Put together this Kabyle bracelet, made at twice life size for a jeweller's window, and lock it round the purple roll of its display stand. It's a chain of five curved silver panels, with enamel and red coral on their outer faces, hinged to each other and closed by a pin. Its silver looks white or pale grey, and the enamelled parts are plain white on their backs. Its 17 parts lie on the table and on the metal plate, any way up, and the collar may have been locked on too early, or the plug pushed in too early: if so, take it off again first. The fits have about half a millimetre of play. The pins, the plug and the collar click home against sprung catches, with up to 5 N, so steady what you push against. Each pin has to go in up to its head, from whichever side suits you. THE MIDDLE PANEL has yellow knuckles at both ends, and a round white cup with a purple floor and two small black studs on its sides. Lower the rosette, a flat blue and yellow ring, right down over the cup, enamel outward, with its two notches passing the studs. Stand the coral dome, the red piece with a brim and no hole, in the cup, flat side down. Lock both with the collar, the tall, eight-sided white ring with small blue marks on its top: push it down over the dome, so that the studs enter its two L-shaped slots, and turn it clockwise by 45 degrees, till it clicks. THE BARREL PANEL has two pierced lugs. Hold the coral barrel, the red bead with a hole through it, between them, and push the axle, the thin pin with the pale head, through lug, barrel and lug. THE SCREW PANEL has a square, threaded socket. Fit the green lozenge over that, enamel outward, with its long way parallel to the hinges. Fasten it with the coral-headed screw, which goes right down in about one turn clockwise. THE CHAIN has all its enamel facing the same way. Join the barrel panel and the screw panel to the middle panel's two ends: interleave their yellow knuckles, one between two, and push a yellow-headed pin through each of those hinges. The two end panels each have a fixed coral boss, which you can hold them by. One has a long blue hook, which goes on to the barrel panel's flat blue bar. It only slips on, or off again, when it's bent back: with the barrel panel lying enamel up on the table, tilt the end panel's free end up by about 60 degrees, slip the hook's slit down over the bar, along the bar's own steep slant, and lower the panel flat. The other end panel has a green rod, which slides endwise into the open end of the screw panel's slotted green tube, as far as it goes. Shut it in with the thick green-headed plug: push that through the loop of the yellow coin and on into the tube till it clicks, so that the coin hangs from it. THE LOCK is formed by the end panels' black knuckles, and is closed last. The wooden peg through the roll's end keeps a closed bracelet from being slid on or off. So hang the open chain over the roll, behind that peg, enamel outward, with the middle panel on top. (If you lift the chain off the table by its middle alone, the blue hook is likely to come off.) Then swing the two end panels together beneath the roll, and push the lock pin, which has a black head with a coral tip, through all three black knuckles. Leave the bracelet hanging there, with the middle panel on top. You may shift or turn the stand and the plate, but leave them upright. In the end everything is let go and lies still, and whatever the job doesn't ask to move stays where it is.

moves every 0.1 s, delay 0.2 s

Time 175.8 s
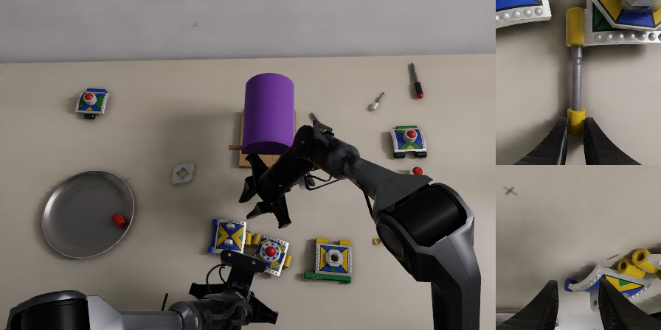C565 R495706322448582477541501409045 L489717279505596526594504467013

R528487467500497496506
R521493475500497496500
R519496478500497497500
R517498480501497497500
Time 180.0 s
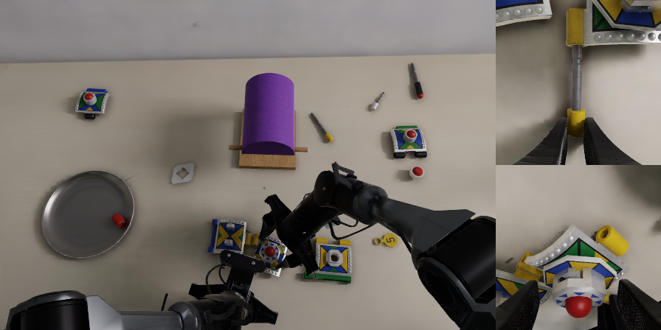C565 R506708301456587478546501411047 L489717279505597526594504467013

R499502499499500500461
R499502499499500500461
R499502499499500500461
hold
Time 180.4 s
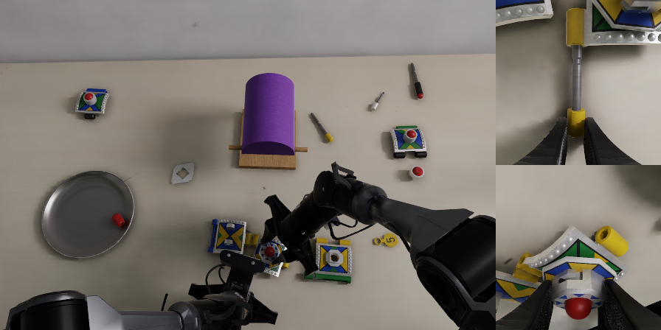C565 R505708301455587478546501411039 L489717279504597526594505467013

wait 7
L500500495
L498500491
L496500486
L496500484
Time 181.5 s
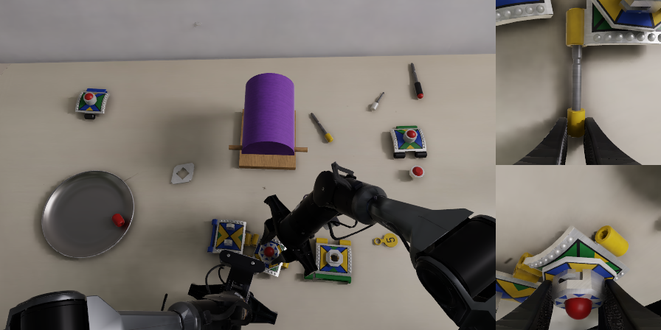C565 R505708301455586478546501411039 L488717278504597526594505468013

L496500484
L496500485
L497490489
L497480492
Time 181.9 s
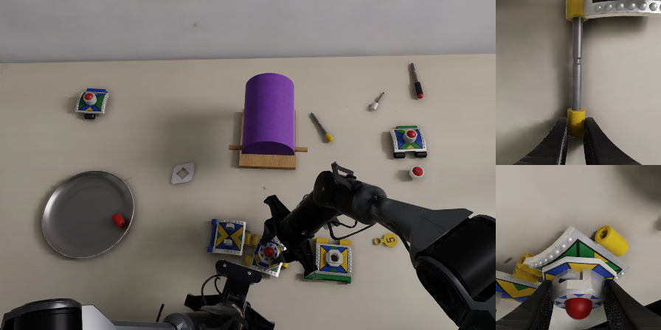C565 R505708301455586478546501411039 L487717273504597525595504468013

L497468496
L498460497
L501470499
L502483499
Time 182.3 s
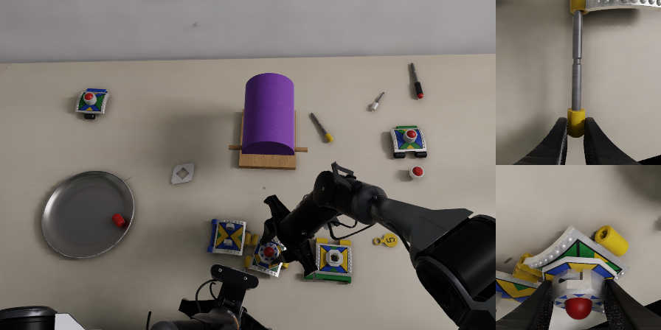C565 R505708301455586478546501411039 L486709272505596526595504468013

L502494499
L503496499
L504496500
L503497500
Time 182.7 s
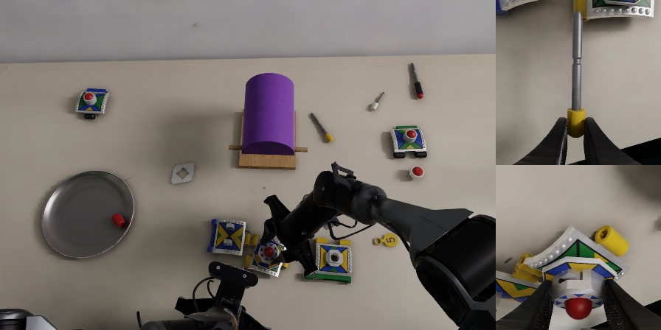C565 R505708301455586478546501411039 L485705272504597526594505467013

L502499499
hold
R507494501
R513487503
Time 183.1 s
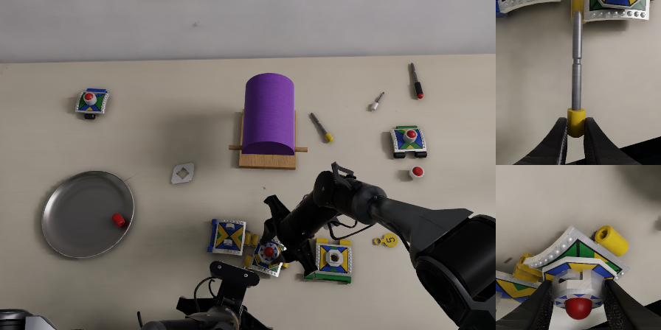C565 R505708301455586478546501411039 L486704272504596526594504467013

R512488503
R509489503
R505490503
R503490503
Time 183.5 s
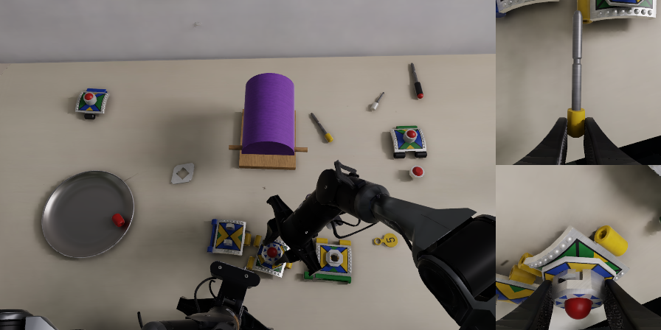C565 R507708300456587475547499412039 L486704272505596526594504467013

R503490504
R502492503
R501495502
R500497501
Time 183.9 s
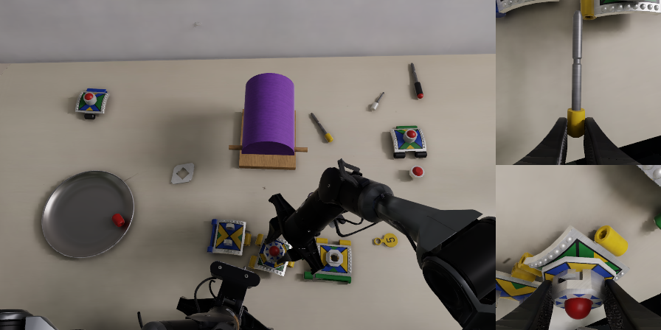C565 R508706301456586476547499412039 L486704272505596526594504467013

hold
hold
hold
hold
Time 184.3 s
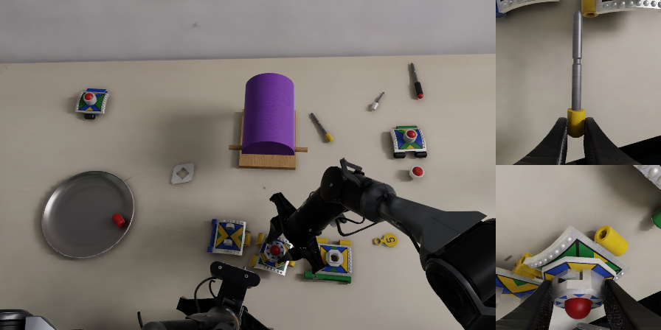C565 R508706301456586476547500411039 L486704272505596526594504467013

R501501506501501500490 L504499508499495500490
R502502510502503500490 L507498514499491499490
R502502512502503500490 L508498517499489499490
R501503510 L503501513499492501490
R499504509 L501502511499492501490
R498506507 L501502510499492501490
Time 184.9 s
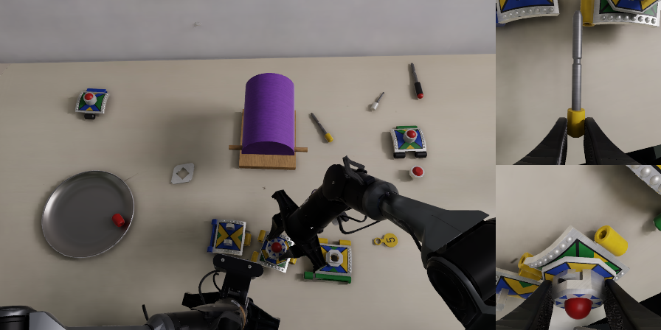C565 R509705303455586478545500411039 L490703275505597526597502475013

R498507506501502500490 L502502510499492501490
R498507506 L502502510499493501490
R498506506 L501502510499493501490
R498506506 L501502510499493501490
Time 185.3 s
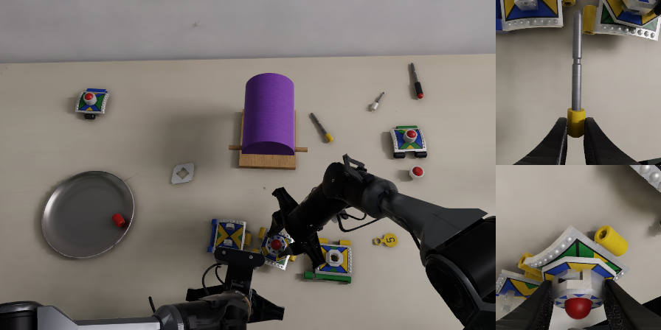C565 R509706304455587479544501410039 L491702278503597525598502481013

R497506506 L501502509499494501490
R497505505 L500503506499495501490
R497504504 L498503503500497501490
R497503504 L497503502
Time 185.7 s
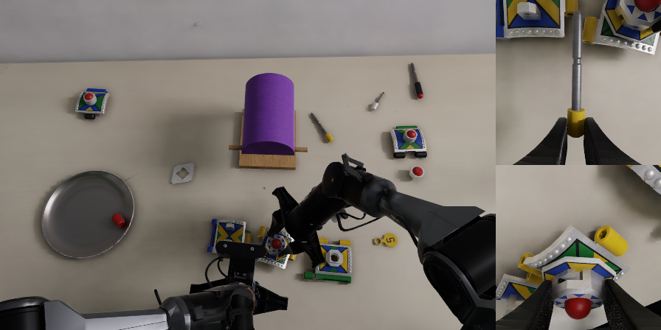C565 R509707305455587479544500410039 L492702280502597525599501486013

R497503504 L497503502
R497503503 L497504502
R498503503 L498503501
R499502501 L498502501
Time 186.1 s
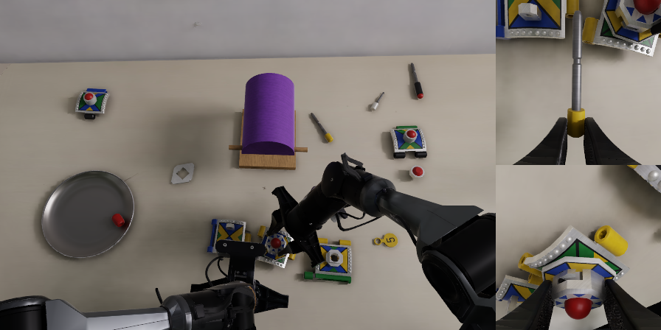C565 R509707305455587479543501410039 L492702281502597525599501488013

hold
hold
hold
hold
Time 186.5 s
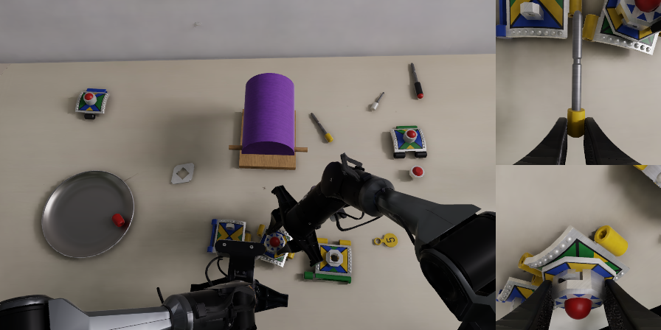C565 R508708306454587480543501410039 L492703281501597524599502488013

R498501499500501500490
R495503499
R494503499
R494502499
R495500500
R496500501
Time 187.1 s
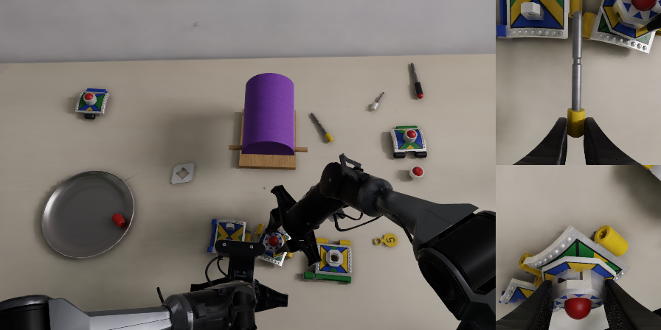C565 R507708306454587481542502409039 L492703281501597524599502488013

R498500502
R499500502
R498500502499496499490
R498500503499491499490
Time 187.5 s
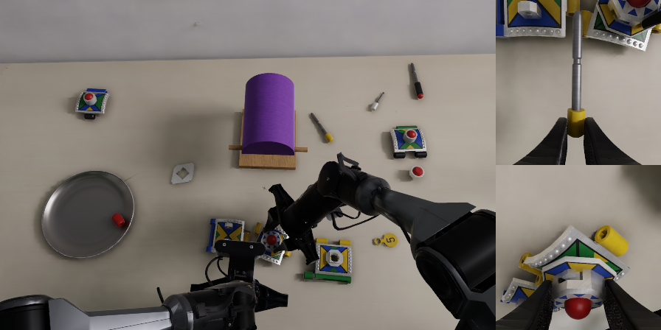C565 R507708307454587481542503409039 L492703281501597524599502488013

R499500502499487499490
R500500501499485499490
R501500501499484499490
R501500501499484499490
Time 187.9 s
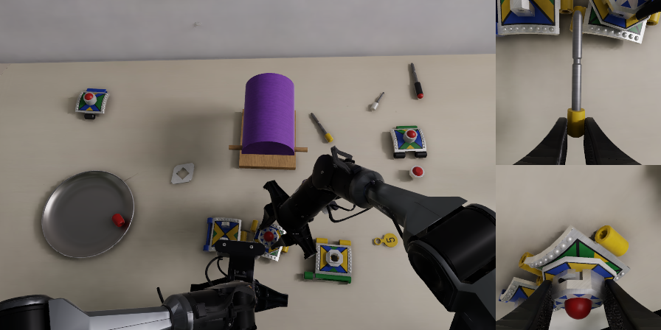C565 R505708309456587477550502414039 L492703281501597524599502488013

R500500499500489499490
R499500497500493499490
R496500496499496499490
R494500497499497499490
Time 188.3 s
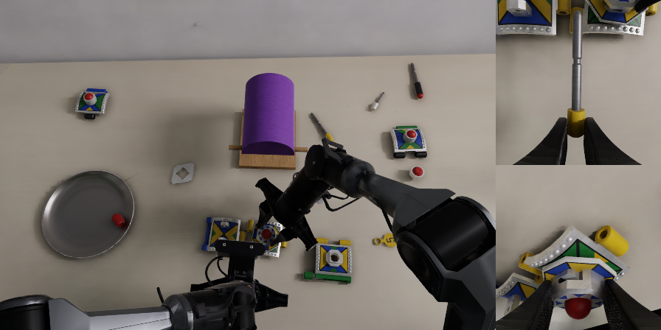C565 R504708310458586472560503420039 L492703281501597524599502488013

R495500496
R498500496
R500500495
R500500496
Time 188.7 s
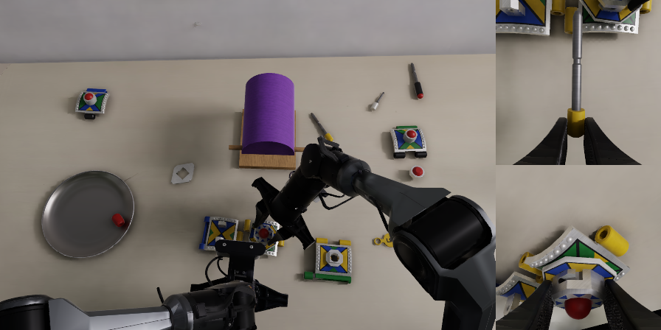C565 R503708310458586472561503421039 L492703281501597524599502488013

R500500496
R500500496
R501500496
R501500497
hold
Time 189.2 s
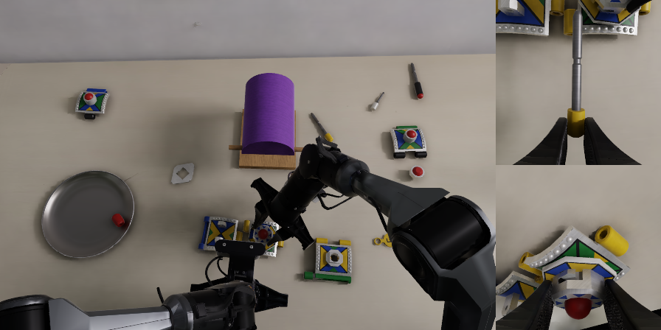C565 R502708310459586471562502421039 L492703281501597524599502488013

hold
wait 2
R502500502500496500490
R503500504500492500490
R502500507500486500490
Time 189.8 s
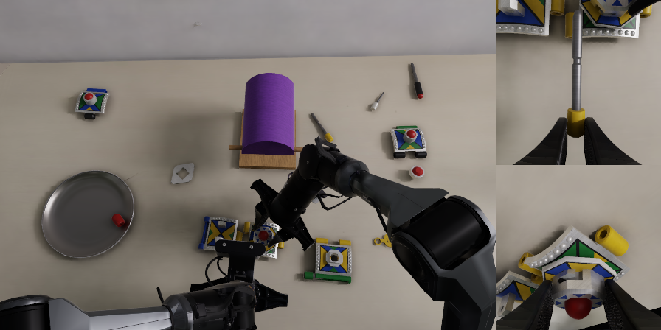C565 R503708309460587470562501422039 L492703281501597524599502488013

R501500508501482500490
R501500507501484500490
R500500504501490500490
R498500502500496500490
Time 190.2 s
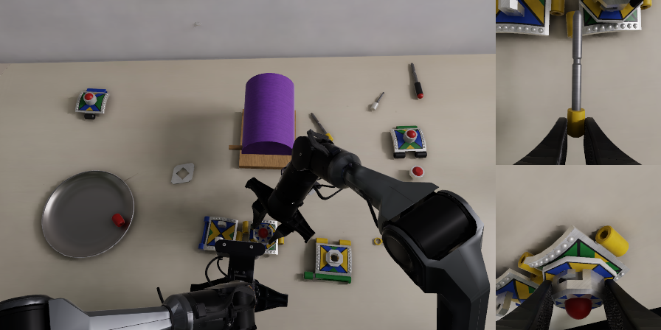C565 R502708311466587464574501433039 L492703281501597524599502488013

R498500501
R498500499
R499500497
R499500496
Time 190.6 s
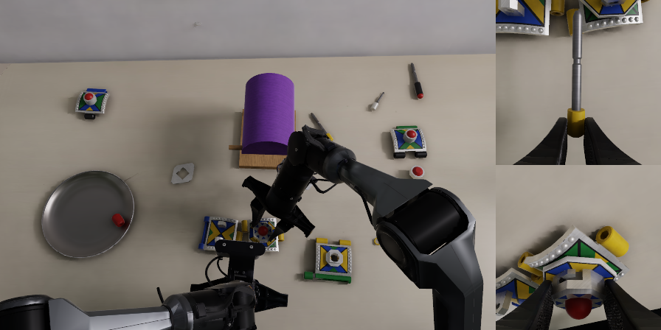C565 R502708312467587463576501435039 L492703281501597524599502488013

R500500497
R500500498
hold
hold
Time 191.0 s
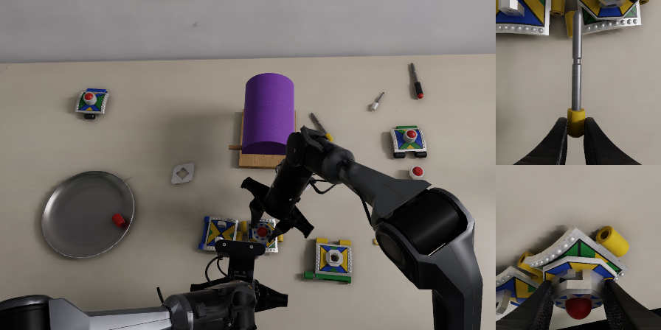C565 R502708311467587462577501436039 L492703281501597524599502488013

hold
hold
hold
hold
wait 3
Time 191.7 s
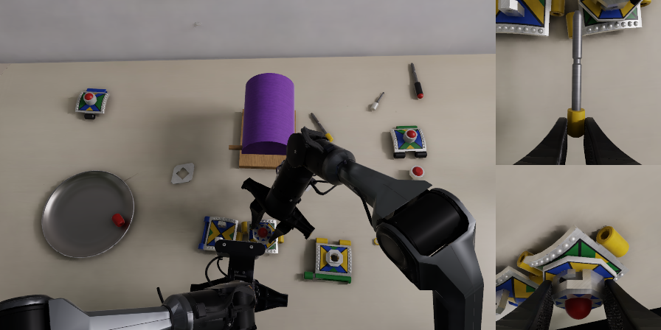C565 R502708311467587462576501436039 L492703281501597524599502488013

R499500498501503500490
R499500497501507500490
R499500496500509500490
R498500497500509500490
R498500497500508500490
R497500497500508500490
